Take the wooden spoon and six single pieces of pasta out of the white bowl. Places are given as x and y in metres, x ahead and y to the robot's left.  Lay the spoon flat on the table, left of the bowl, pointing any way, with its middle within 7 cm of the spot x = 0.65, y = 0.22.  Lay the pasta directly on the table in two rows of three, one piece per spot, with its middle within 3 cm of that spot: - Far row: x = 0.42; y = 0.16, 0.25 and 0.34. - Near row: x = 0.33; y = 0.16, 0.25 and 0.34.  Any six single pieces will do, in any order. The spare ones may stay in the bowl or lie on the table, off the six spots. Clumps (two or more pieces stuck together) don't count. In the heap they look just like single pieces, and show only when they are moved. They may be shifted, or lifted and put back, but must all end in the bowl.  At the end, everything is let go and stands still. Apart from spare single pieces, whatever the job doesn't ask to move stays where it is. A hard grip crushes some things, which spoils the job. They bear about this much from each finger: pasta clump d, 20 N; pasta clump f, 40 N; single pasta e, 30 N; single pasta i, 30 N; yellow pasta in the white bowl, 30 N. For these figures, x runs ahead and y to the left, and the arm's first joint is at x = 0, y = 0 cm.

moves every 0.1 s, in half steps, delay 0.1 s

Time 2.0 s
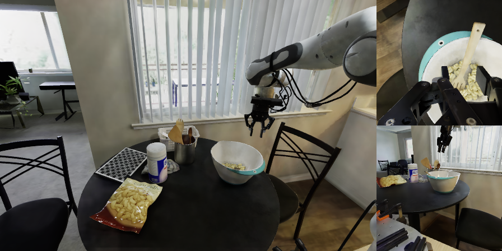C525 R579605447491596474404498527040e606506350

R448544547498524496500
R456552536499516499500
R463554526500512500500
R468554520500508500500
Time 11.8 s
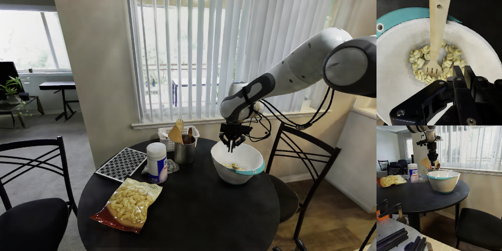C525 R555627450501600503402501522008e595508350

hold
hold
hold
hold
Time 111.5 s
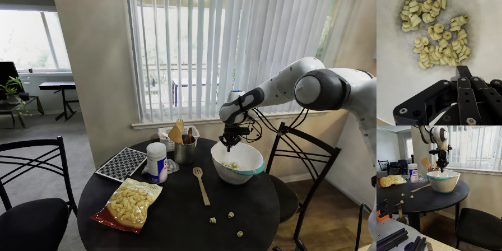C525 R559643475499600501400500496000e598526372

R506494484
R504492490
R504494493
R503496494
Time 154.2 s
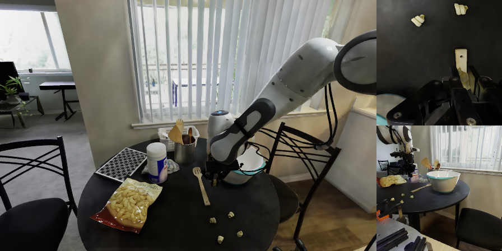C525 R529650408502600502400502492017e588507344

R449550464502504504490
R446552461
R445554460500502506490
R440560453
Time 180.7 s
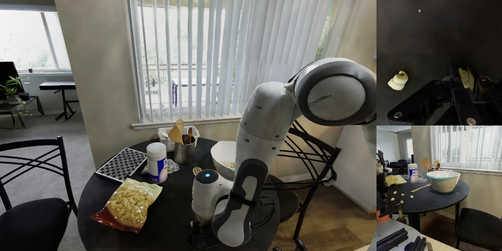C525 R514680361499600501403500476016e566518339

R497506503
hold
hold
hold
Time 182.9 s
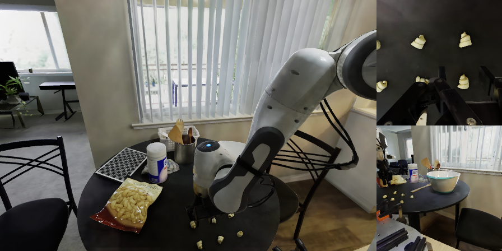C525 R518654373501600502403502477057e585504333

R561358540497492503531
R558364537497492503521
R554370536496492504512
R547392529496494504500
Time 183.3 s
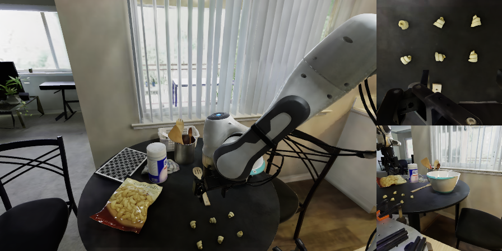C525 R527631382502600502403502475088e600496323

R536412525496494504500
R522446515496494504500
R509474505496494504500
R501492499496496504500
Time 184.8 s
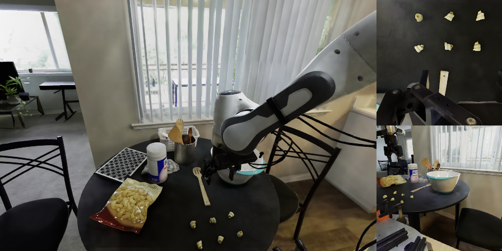C525 R530622385500600501404501473088e607494318

hold
hold
hold
hold
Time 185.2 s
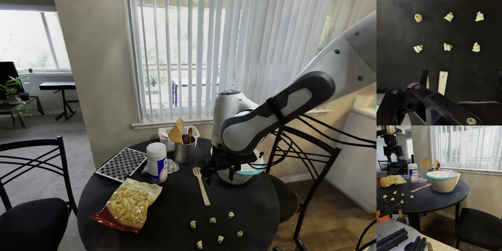C525 R530622385500600501404500473088e607494317

hold
hold
hold
hold
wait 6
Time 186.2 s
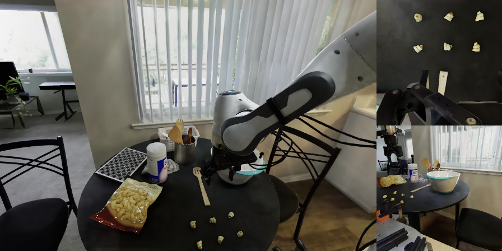C525 R530622385500600501404500473088e607494317

done
